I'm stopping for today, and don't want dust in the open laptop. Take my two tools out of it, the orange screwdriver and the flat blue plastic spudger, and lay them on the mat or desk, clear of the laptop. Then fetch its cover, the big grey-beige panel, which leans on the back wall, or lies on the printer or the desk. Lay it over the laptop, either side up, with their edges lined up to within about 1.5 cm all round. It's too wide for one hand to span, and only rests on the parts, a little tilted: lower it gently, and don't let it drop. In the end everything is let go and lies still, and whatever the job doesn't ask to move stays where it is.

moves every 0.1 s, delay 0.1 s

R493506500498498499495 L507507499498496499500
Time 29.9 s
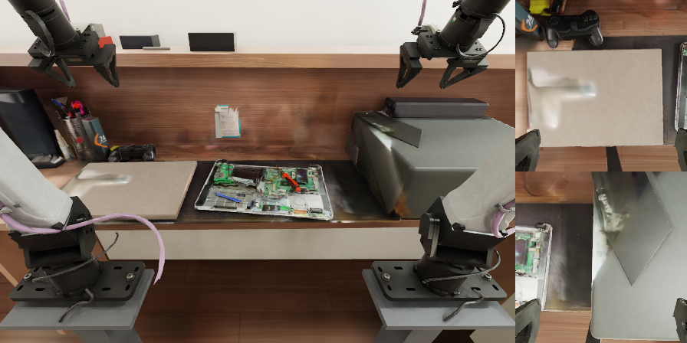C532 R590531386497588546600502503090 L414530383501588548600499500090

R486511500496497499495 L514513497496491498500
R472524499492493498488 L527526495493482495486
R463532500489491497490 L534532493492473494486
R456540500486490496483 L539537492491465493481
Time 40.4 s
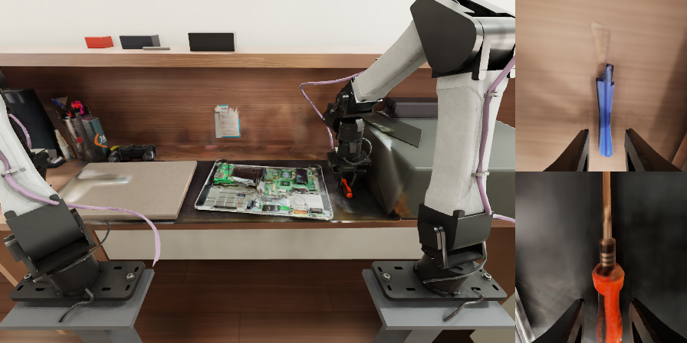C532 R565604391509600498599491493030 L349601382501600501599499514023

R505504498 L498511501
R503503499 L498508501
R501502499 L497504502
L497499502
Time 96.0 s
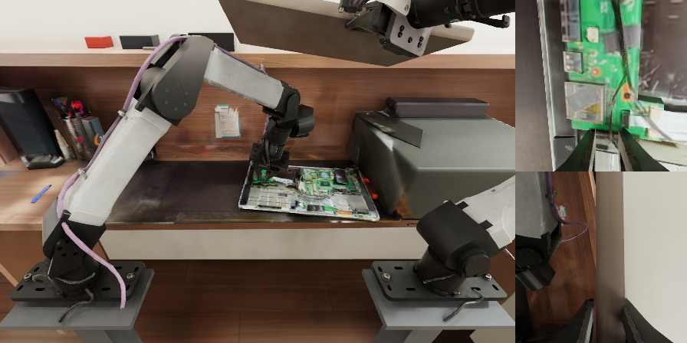C532 R534500352455520587516406530017 L505598392480595524597523490015

L502466498495500499507
L500470508494499496528
L496481516492498493525
L492498521489497492537
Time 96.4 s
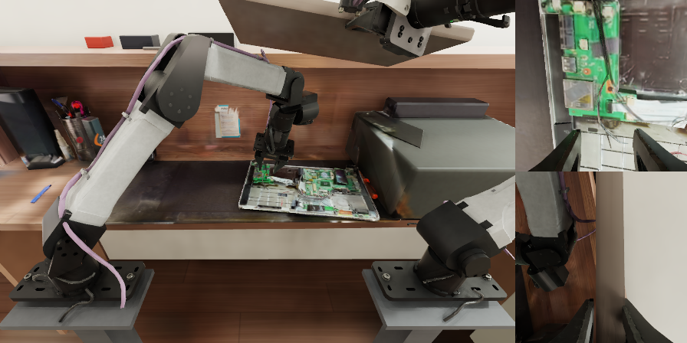C532 R534500352455520587516406530017 L509591393484596521598518490034

L491507522488497491524
L496508520489499490532
L501505517490500489520
L504499509493501492511
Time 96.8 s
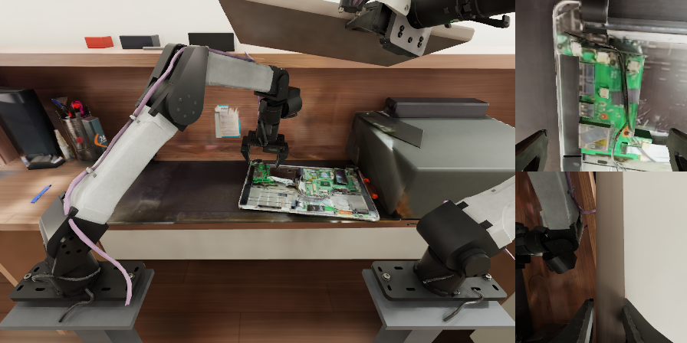C532 R534500352455520587516406530017 L506593403492599511600509495084

L505495501495502494500
L503493495496502497500
L502493494497502498500
L503493496498502498500
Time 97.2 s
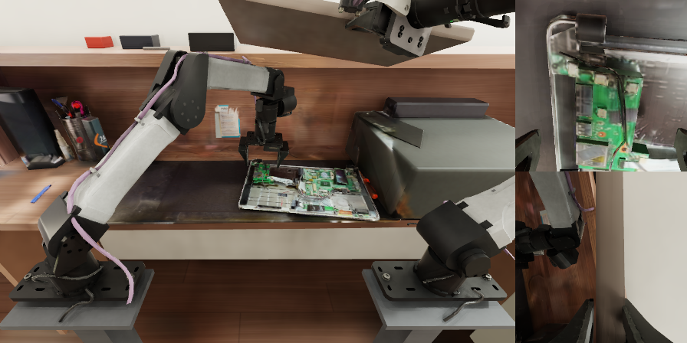C532 R534500352455520587516406530017 L506594405496600507600504496089

L503493496499502498500
L502493497
L502494498
L501494499
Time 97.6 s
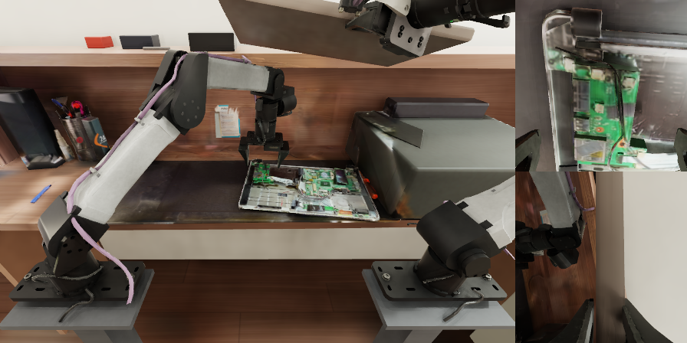C532 R534500352455520587516406530017 L506594405497600506600503495089

L500495500
L500495501
L500495501
L500495501
L500495501
L500495501
L500495501
L500496500
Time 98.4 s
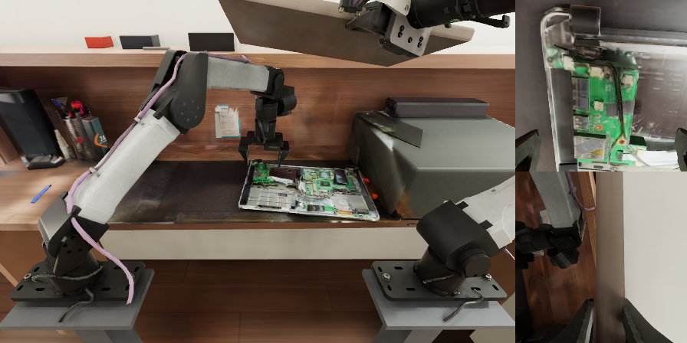C532 R534500352455520587516406530017 L506594404497600506600503494089

L500498500
hold
L500502501
L500503500
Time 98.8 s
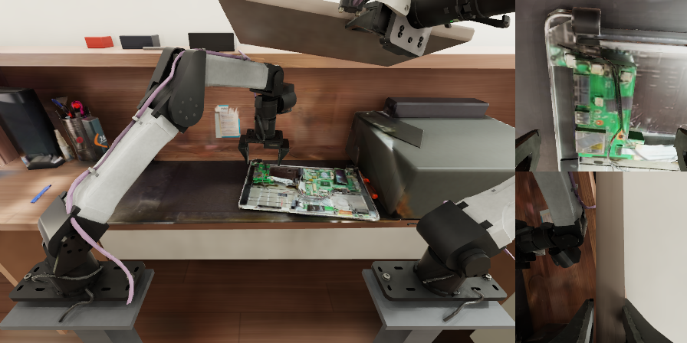C532 R534500352455520587516406530017 L506592404498600506600502494089

L500502500
L500502500
L499502500
L499502500
L500512500
L500521500
L499524501
L501521503
L503516504
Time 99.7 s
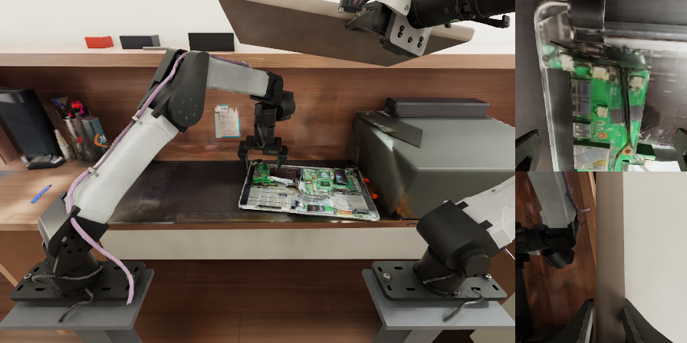C532 R534500352455520587516406530017 L505598403497600505600504494089

L503514504
L502510503
L501507502
L501505501
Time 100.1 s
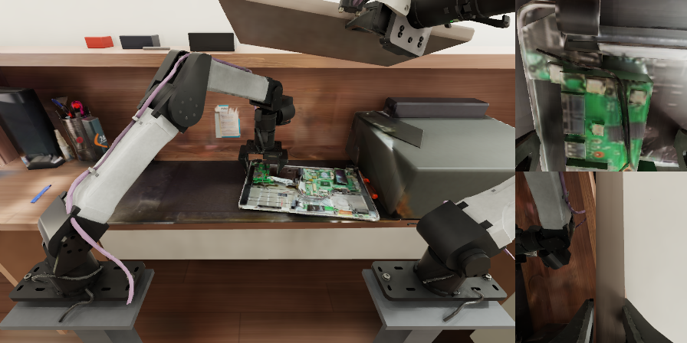C532 R534500352455520587516406530017 L506601404498600506600503494089

L500505501
L500505501
L500505501
L500505500
L500505500
L500505500
L500505501500500500466
L500505501500500500466
L498504500499500501481
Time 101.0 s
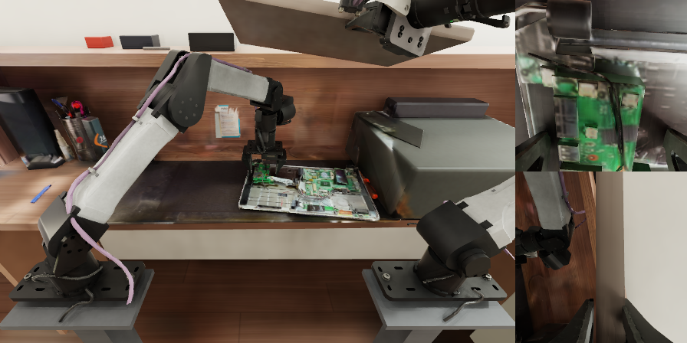C532 R534500352455520587516406530017 L507601405500600507600501494067

L496504497
L496504498
L497504497
L497504497
L497504497
L497504497
L497503498
L498503498
L498503498
L498503498
L498503499
L498503499
L498503498
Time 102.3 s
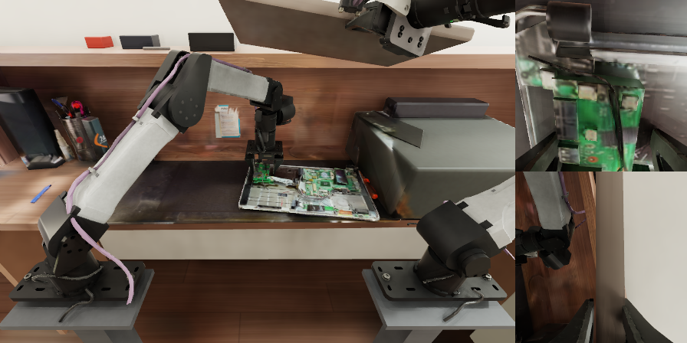C532 R534500352455520587516406530017 L507601405499600507600501494057

L498503498
L498503499
L498503499
L498503498
L498503498
L498503499
L498503499500500501491
L498503498500500501491
L499503498500500501491
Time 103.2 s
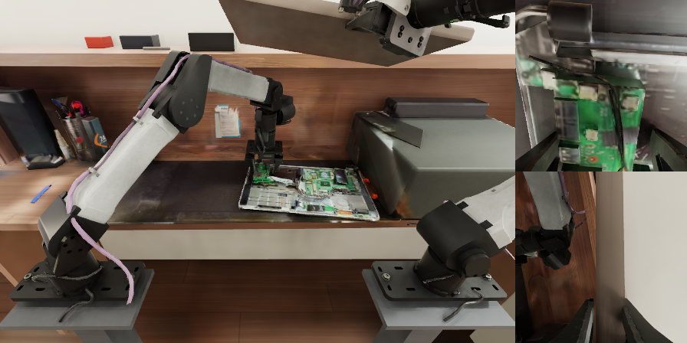C532 R534500352455520587516406530017 L507601405499600506600501494056

L498503499
L498503499
L486504498498500506490
L475506496497500510490
L463506493496501515490
L451507491494501519490
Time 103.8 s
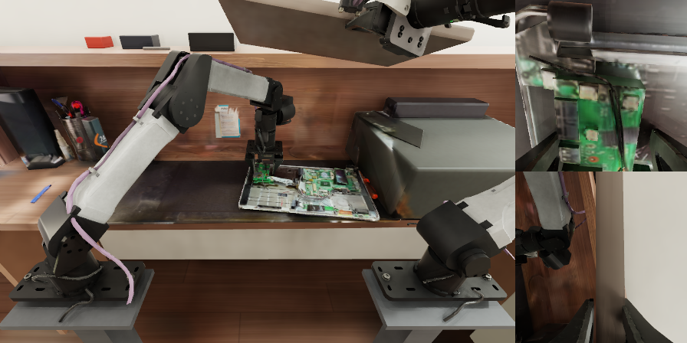C532 R534500352455520587516406530017 L507601405499600506600501494056

L440507489493502522490
L429507487492502524490
L422507486492502524490
L414507486491501524490
L407506486490501524490
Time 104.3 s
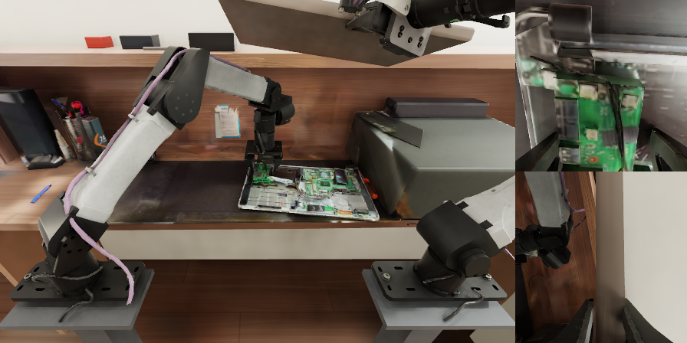C532 R534500352455520587516406530017 L507601405501599510600499493056

L401506485488500525490
L399506485487500526490
L399506485486500527490
L404507484486499527490
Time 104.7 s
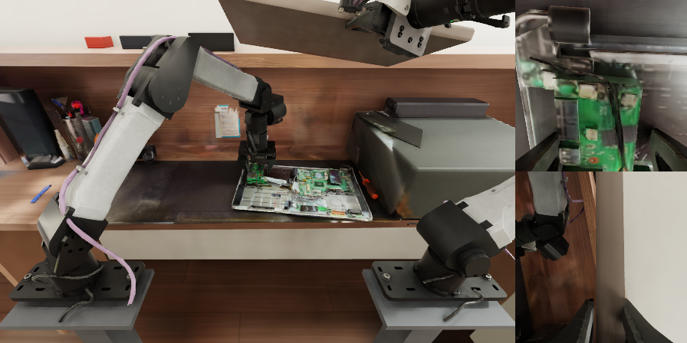C532 R534500352455520587516406530017 L503601404503599512600497493056

L408507484487499527490
L412507485487499527490
L415507485487499527490
L416507485487499527490
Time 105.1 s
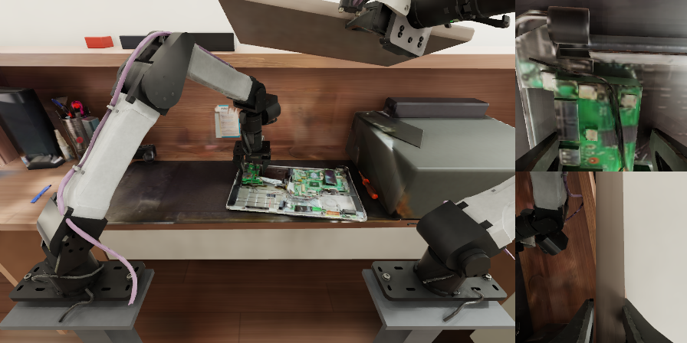C532 R534500352455520587516406530017 L499601404504599511600497493056

L416507485487499527490
L416507485487499527490
L416507485487499527490
L416507485487499527490
L416507485487499527490
L413507485487499527490
L409507485487499527490
L402507485487498526490
L396506485487498526490
L500500500500500500490
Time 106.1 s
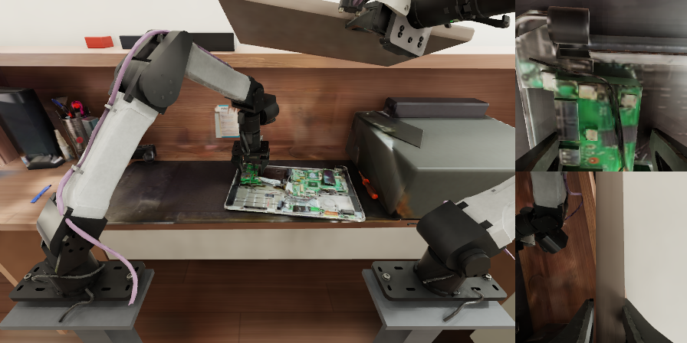C532 R534500352455520587516406530017 L498601404504599511600497492056

L500500500500500500490
L499500501
L497501502
hold
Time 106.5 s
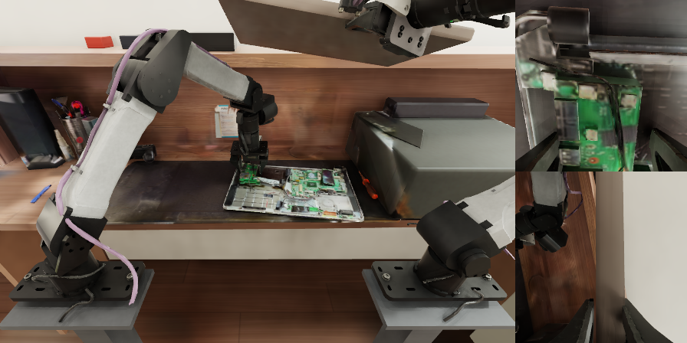C532 R534500352455520587516406530017 L497601404504599511600497492056

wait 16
L489502499499499505490
L479504497498499509490
L472500498498499511490
L465496499499499514490
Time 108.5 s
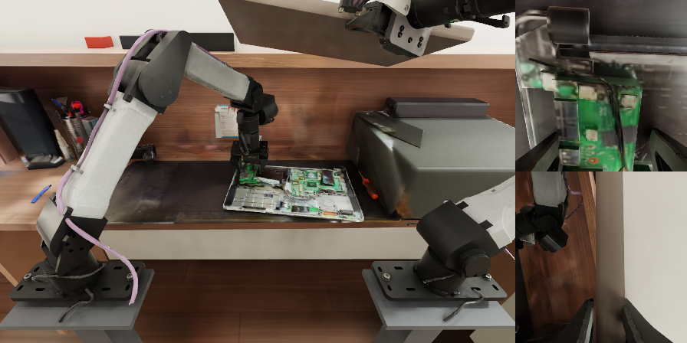C532 R534500352455520587516406530017 L497601404504599511600497492056

L461491502500499515490
L457485504502499516490
L453484505502499516490
L449483505502499516490
L445483505502498516490
L441483505502498516490
L437484505502498516490
L433484506502498516490
L431484506501498516490
L429484506501498517490
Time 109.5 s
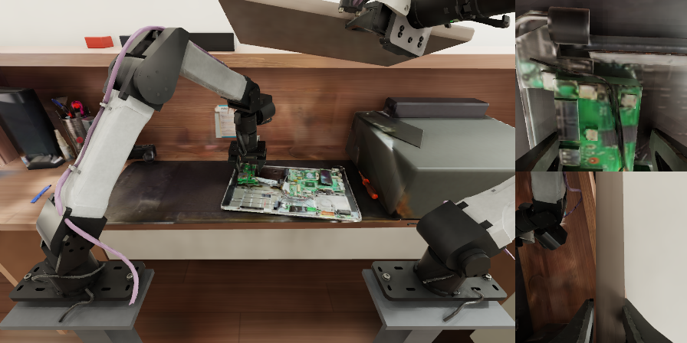C532 R534500352455520587516406530017 L495601404504599512600497493056

L430484507501498517490
L500500500500500500490
L500500500500500500490
L499499501
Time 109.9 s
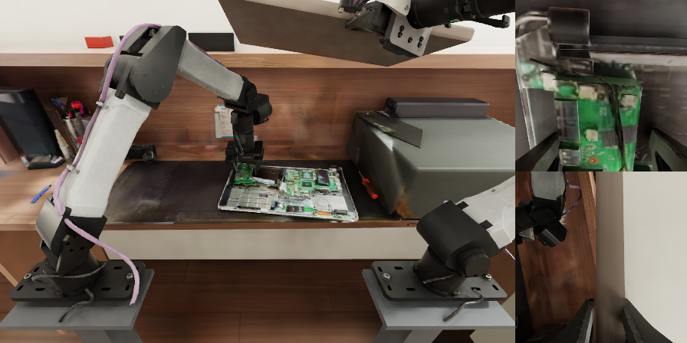C532 R534500352455520587516406530017 L494601404504599512600497493056

L498499502
L499499501
L499499501
L499499501
L499499501
L499499501
L499499501
L499499501
L499499501
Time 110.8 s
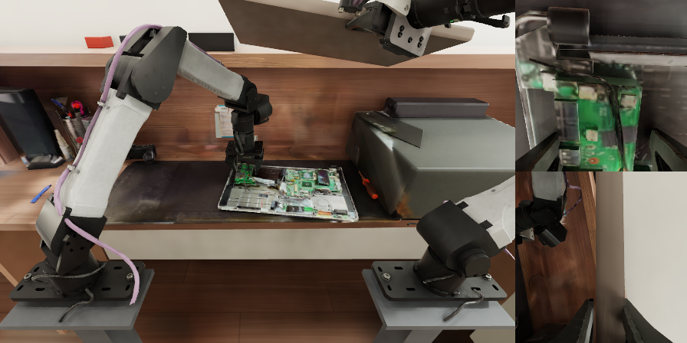C532 R534500352455520587516406530017 L494601404504599511600497493056

L499499501
L499499501
L499499501
L499499501
L499499501
L499499501
hold
L499499501
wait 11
L502490506503500498490
L506481511506500497490
L509472515509500495490
L512464520511500493490
L510459522513499493490
L509455524514499493490
L504456523513499495490
L499457522513499496490
L494458523513499497490
L488459523513499498490
L484459523513499498490
L479460523513499498490
L475460523513498498490
L472461523512499498490
L472461523512499498490
L474461522512499498490
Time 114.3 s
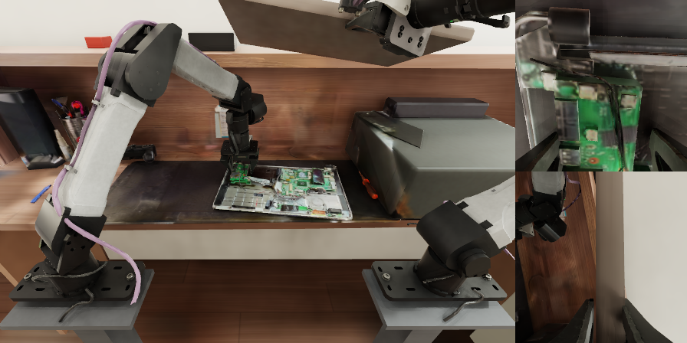C532 R534500352455520587516406530017 L489601405503599512600497493056

L479461521512499498490
L482461520512499498490
L484462520512499498490
L483462520512499498490
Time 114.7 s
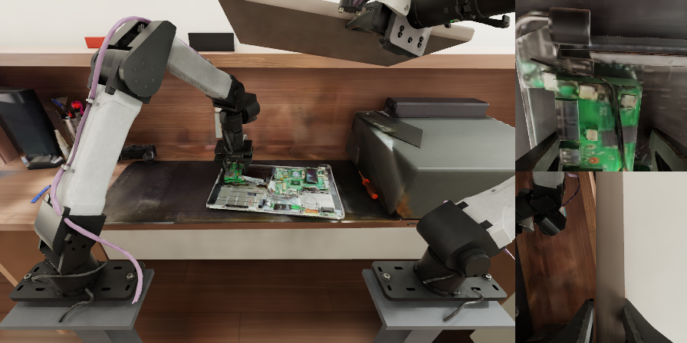C532 R534500352455520587516406530017 L486601406503599512600498494056

L481462520512499498490
L479462520512499498490
L481462520512500498490
L485462519512500498490
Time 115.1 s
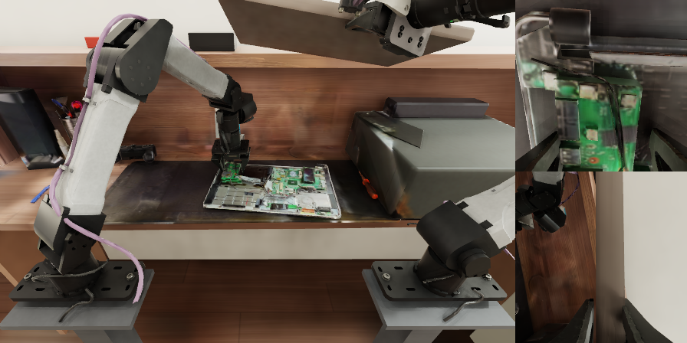C532 R534500352455520587516406530017 L483601406503599512600498494056

L489462519512500498490
L491462518512500498490
L491462518512500498490
L491462518512500498490
L491462518512500498490
L491462518512500498490
L491462518512500498490
L488462517512500498490
L484462515512500498490
L481462514512500498490
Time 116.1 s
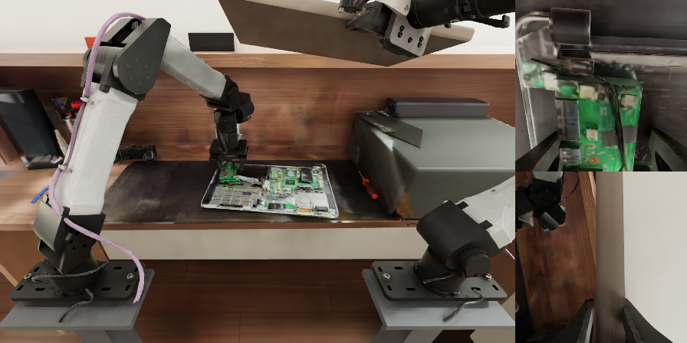C532 R534500352455520587516406530017 L482601406503599512600498495056

L480462513511500498490
L483462514511501498490
L486462513511501498490
L489462513511501498490
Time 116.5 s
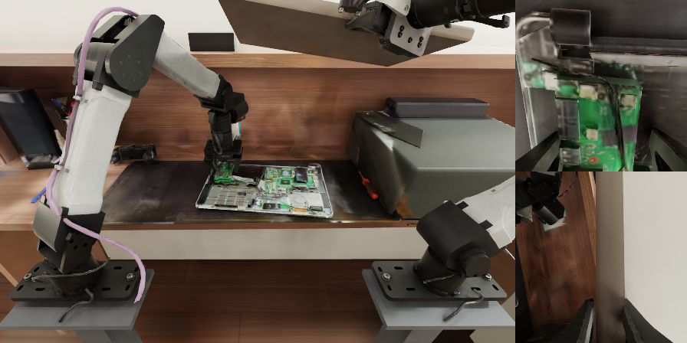C532 R534500352455520587516406530017 L478601406503599513600498496056

L491462513511501498490
L493462514511502498490
L493462514511502498490
L497466513510502497490
L502470512509502496490
L502470512509502496490
L505473511508502496490
L507475510508502496490
L509477510507502495490
L509478509507502495490
L512480509506502495490
L514482508506503495490
L516484508506503494490
L516484508505503494490
L516484508505503494490
L516484508505503494490
L516484508505503494490
L516484508505503494490
L515485508505502494490
L514485508505502494490
L513485507505502495490
L513486507505502495490
L513486507504502495490
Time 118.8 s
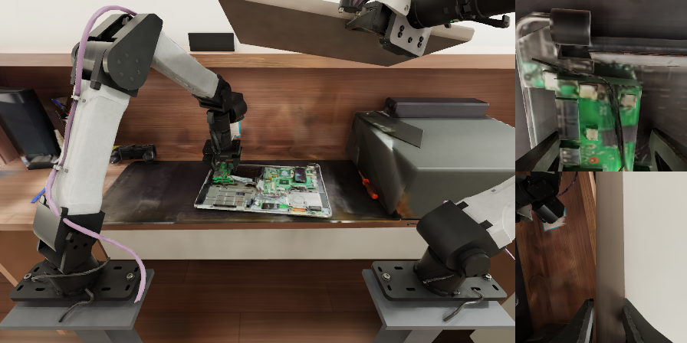C532 R534500352455520587516406530017 L477600406502599513600498496056

L512487507504502495490
L511488507504501495490
L510490506504501494490
L509491505503501494490
